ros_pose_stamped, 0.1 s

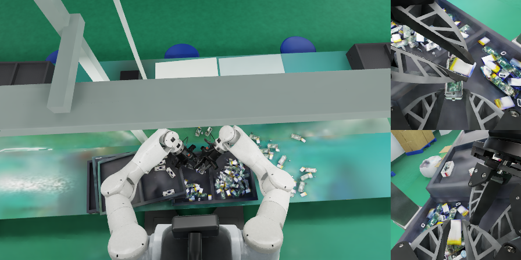R 324 -34 141, -52 66 -54, 85 40 -33, 17. L 350 -13 115, -42 -49 -76, -76 65 0, 22. Camera 78 -1 1315, 37 -2 -93, -6 -100 0
right_pose: {position: {x: 0.3243, y: -0.0337, z: 0.1414}, orientation: {x: -0.532, y: -0.697, z: -0.121, w: 0.465}}
right_gripper: {position: 0.0170}
left_pose: {position: {x: 0.3496, y: -0.0130, z: 0.1153}, orientation: {x: 0.394, y: -0.852, z: 0.144, w: 0.312}}
left_gripper: {position: 0.0224}

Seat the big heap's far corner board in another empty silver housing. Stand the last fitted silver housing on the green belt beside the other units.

right_pose: {position: {x: 0.3256, y: -0.0342, z: 0.1365}, orientation: {x: -0.532, y: -0.697, z: -0.121, w: 0.465}}
right_gripper: {position: 0.0016}
left_pose: {position: {x: 0.3493, y: -0.0131, z: 0.1152}, orientation: {x: 0.395, y: -0.852, z: 0.144, w: 0.311}}
left_gripper: {position: 0.0051}
